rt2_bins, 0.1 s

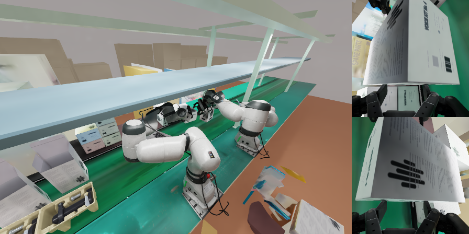R 491 -136 192, 61 40 -68, 77 -11 63, 71. L 510 24 194, 63 -54 -56, -62 9 -78, 70. Camera -245 678 790, 67 -52 -53, -61 -79 1

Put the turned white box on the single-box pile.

0 129 128 128 128 128 128 54 129 128 128 128 127 128 54
